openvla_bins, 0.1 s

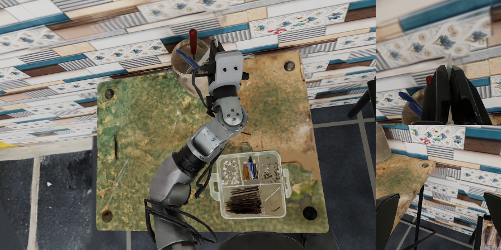R 430 47 594, -33 -74 58, 89 -45 -7, 82. L 58 -168 658, -14 -94 32, 99 -11 10, 2. Camera 870, -25 -24 -94

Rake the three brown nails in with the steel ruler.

128 128 128 128 128 128 255 128 128 129 128 128 128 0
